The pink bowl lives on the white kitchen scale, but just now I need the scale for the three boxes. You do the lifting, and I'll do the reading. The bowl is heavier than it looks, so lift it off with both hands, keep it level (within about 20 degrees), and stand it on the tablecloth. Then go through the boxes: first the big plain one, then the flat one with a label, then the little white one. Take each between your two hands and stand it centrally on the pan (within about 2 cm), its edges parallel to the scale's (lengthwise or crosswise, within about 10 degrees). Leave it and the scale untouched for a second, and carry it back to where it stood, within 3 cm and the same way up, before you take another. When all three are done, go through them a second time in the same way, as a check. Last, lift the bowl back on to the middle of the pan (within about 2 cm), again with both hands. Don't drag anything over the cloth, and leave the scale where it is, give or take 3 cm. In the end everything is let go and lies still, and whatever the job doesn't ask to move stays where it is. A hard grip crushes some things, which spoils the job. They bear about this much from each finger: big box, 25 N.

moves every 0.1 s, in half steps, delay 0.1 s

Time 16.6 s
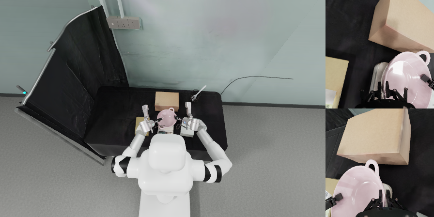C560 R536822417455568558587547512008e606780310 L498822410535576555586451512008e439791306

R501500467501534502500 L491500523501534502500
R499500464501536502500 L491500523500534503500
R496500464501536502500 L494500524500534503500
R493500464500536503500 L496500524501534502500e436454570
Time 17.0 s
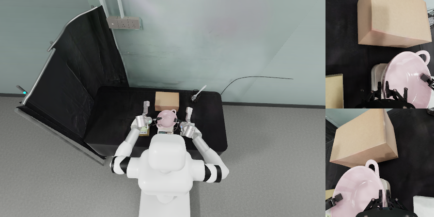C560 R537822411472567568588547490008e601786301 L499822413548575544586451490009e431787315

R490500464500536503500 L496502524501534502500e434446574
R488500476500520503500 L490502516501522504500
R486500480500516503500 L492502515502516506500
R490500479500520500500 L496502514501520504500e470460546
